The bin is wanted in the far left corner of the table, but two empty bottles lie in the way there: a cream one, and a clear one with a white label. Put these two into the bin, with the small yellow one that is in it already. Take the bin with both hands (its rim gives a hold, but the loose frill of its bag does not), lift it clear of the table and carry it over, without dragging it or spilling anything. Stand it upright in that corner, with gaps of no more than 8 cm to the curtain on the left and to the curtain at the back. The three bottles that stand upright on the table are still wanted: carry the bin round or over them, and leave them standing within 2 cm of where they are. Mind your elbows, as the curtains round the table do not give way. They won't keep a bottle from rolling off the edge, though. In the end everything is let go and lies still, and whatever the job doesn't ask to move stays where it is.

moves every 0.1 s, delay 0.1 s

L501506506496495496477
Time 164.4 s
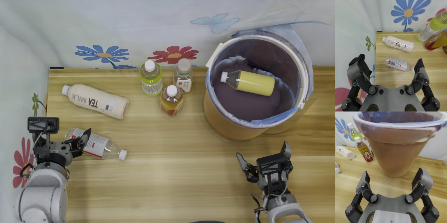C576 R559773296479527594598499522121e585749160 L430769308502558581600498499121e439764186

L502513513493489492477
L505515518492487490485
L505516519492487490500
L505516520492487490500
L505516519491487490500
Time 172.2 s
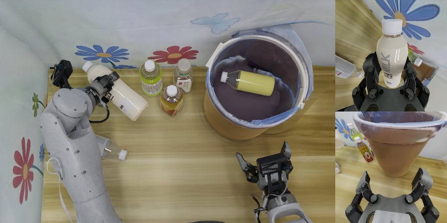C576 R559773296479527594598499522121e585749160 L460774340533576556559437551060e460750233

L528471506507511497490e485501502
L533466508507512497490e481499506
L533465508507513500490
L538464509506513499490
L541465510505512499490e492487516
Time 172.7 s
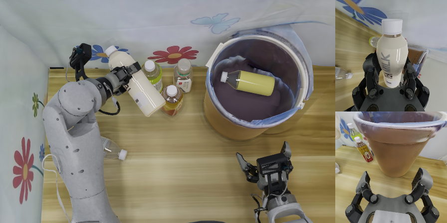C576 R559773296479527594598499522121e585749160 L481756344551566555564428528060e457747238

L537470508504510500490e488488515
L527477508504508503490
L532476509504508503490
L541471510504510502490
L541473509504510502490e495479519
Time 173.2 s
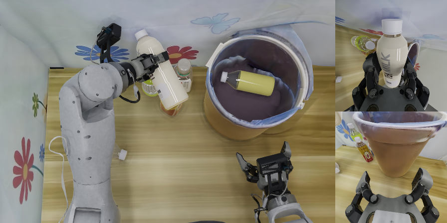C576 R559773296479527594598499522121e585749160 L497744346558565550569428514060e456740245

L534478508504508503490e490481516
L526485507503506505490
L529485506504506505490
L533485506505507505490
L534486505504507505490e499479513
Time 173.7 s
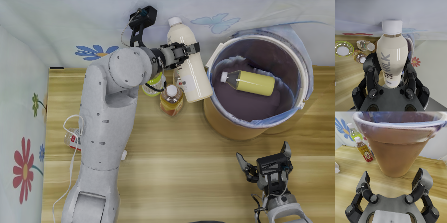C576 R559773296479527594598499522121e585749160 L516735348561565545574432498060e458729252

L534490504505507505490e497480512
L531495504507508508490
L533497503507508507490
L535499501508508507490
L534504499509508507490e505491503
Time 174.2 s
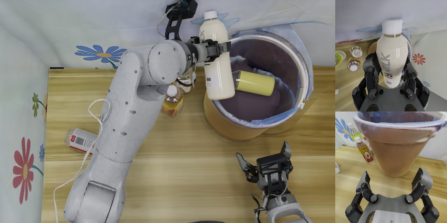C576 R559773296479527594598499522121e585749160 L531732349560567544579441481060e461723255

L532512497510508507490e502496501
L528518496511508509490
L525525494509508508490
L526528492508509507490
L523529493507508507490
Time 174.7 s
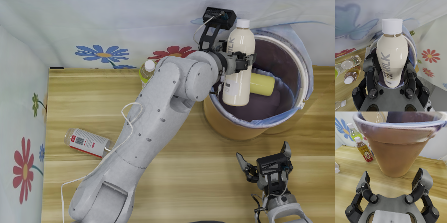C576 R559773296479527594598499522121e585749160 L546741346559566547581456460060e464722255

L520529492506508507490e501501499
L519529491506508507490e500500500
L513533493505507509490
L513534493504506509490
L512526493503505506490
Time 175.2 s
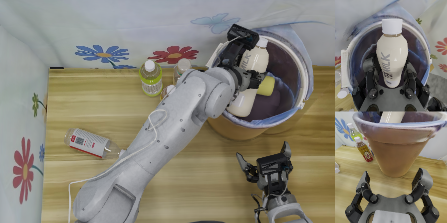C576 R559773296479527594598499522121e585749160 L555756341556569545579472446060e467723254

L510520494502504504490
L508518496501504504490
L508518495501503504490e505492502
L507514497501502504490e504492503
L501509500502502504490
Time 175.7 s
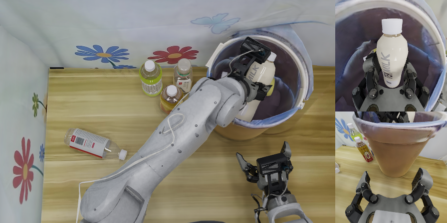C576 R559773296479527594598499522121e585749160 L559766338554573543577479440060e470722253

L502507500501502502490
L504507499501502502490
L503506499
L504504499501501501490
L503505500500501501490
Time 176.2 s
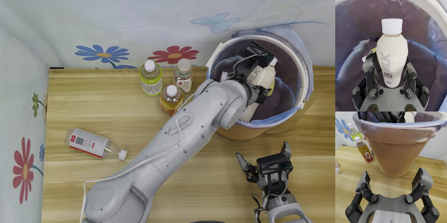C576 R559773296479527594598499522121e585749160 L560769337552574542576482438060e472720253

L503506499500501502490e503493502
L503504499
L502504500502501502490
L501504501501500501521
L502502501501500500521
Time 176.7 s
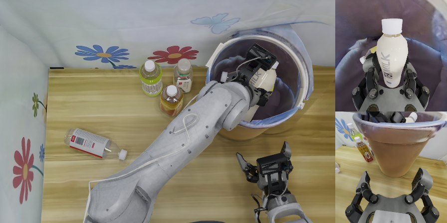C576 R559773296479527594598499522121e585749160 L561772336550576541576484437062e474719253

L501500501501500500518
hold
hold
hold
hold
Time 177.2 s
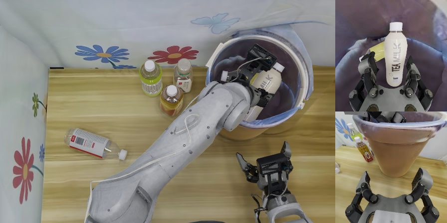C576 R559773296479527594598499522121e585749160 L561772337550576542576485437080e472719253

hold
L498489499
L495479497
L486468495500498500500
L479461494500496500500
L475460494500494500500
L472463494501493500500
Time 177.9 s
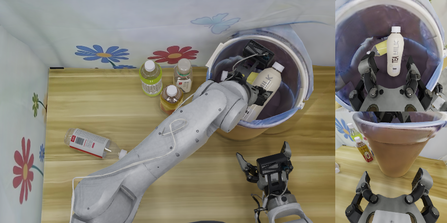C576 R559773296479527594598499522121e585749160 L554757334547576545580485442080e462720256

L464466492501490499518
L457469491500488498518e459502503
L459480490500488496512
L463488490501488496500
L466499487500488495500
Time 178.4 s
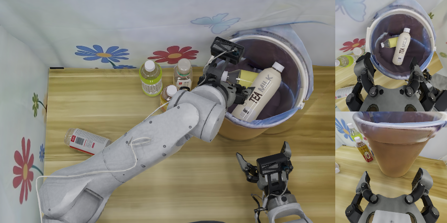C576 R559773296479527594598499522121e585749160 L533744330540573556590480462098e444724256

L467503487499487494500
L467510486499487493500
L468513485500487493500
L469517486500487492500
L471518486501488492500e490539467
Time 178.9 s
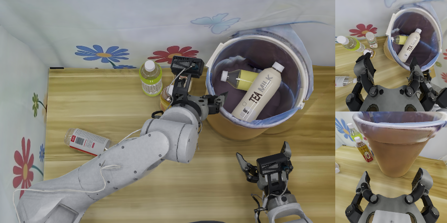C576 R559773296479527594598499522121e585749160 L519748325535569564593469482098e434735248

L471521486501487493500e498544461
L473525483499487492500
L474525484499488492500
L473525486500488492500
L473525487500488492500
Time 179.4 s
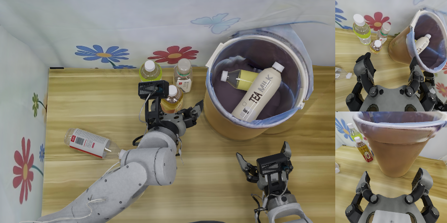C576 R559773296479527594598499522121e585749160 L505757319528563573591458501098e433752228

L472526487499488493500
L472526487499489494500e518524449
L472525487500489495500e523521447
L473526486498488494500
L472525487498489494500
